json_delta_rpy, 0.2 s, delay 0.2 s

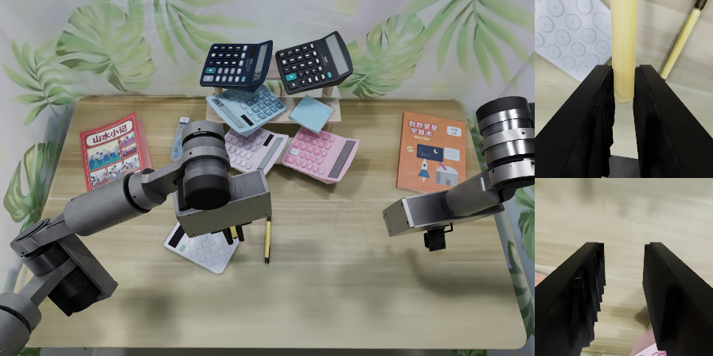R 354 -185 134, 17 3 -98, -17 98 0, 24. L 351 133 108, -6 -6 -100, 25 -97 4, 11. Camera 118 81 779, 46 -2 -89, -2 -100 1

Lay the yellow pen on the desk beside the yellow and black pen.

{"right": {"grip": 0.34}, "left": {"position": {"x": 3.7, "y": -38.3, "z": -11.8}, "rotation": {"roll": 1.5, "pitch": -1.2, "yaw": 0.2}, "grip": 0.11}}
